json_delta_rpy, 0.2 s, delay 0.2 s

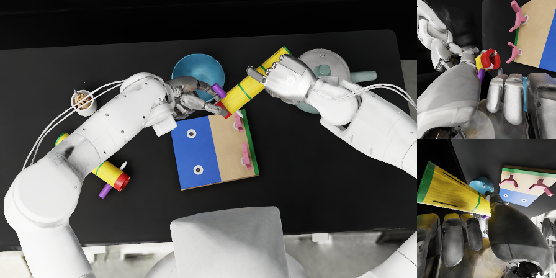R 554 -152 215, 54 24 -80, -60 -56 -57, 45, tips -59 -64 200, -56 -121 200, -30 -76 98, -10 -80 92, 9 -86 81. L 499 -36 176, -46 -76 -47, 66 7 -75, 69, tips -54 57 197, -54 138 197, -25 80 96, -5 82 91, 13 87 82. Camera 124 27 1283, 26 -3 -96, -11 -99 0

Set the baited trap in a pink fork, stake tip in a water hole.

{"right": {"grip": 0.39}, "left": {"position": {"x": -1.1, "y": -1.6, "z": -1.5}, "grip": 0.73}}
